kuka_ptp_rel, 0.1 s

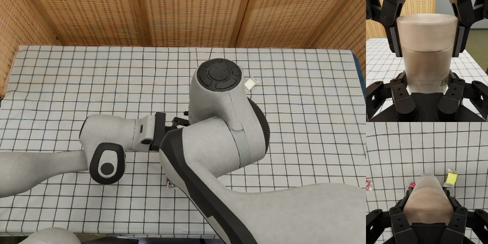R joints 13 -14 16 -148 5 135 69, 371 -41 201, 0 0 -100, -100 -3 0, 60. L joints -100 -88 117 -155 50 168 22, 371 -40 145, 3 -95 -31, -100 -3 0, 60. Camera 157 -1 863, 36 3 -93, 7 -100 0

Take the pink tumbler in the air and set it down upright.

R: GRIP(26.8)
L: GRIP(20.3)
